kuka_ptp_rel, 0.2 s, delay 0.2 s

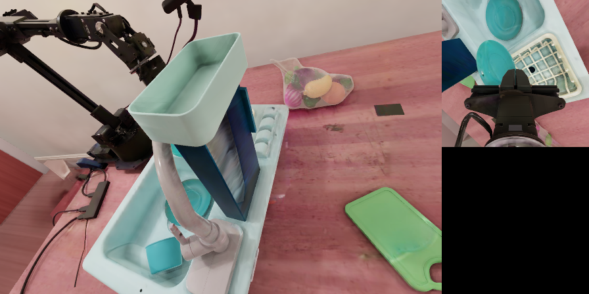R joints -9 -21 32 -12 60 -49, 245 -68 185, 28 -23 -93, -64 68 -36, 4. Camera 440 -325 378, -32 62 -72, 94 15 -29

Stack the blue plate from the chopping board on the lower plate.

PTP_REL {A1 -6.39, A2 0.89, A3 2.58, A4 0.82, A5 -3.73, A6 -5.31}
GRIP(0.3)
